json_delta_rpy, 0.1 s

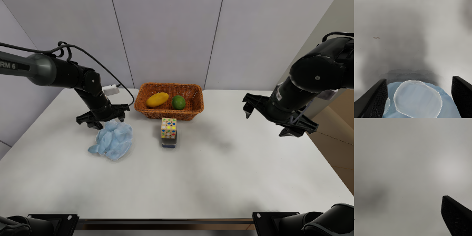R 250 -283 177, 26 -22 -94, -66 -75 0, 91. L 329 227 66, 13 4 -99, 38 -93 1, 71. Camera 0 -10 483, 66 -3 -75, -1 -100 2

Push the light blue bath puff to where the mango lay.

{"right": {"grip": 0.92}, "left": {"position": {"x": 0.0, "y": 0.5, "z": 0.1}, "grip": 0.70}}
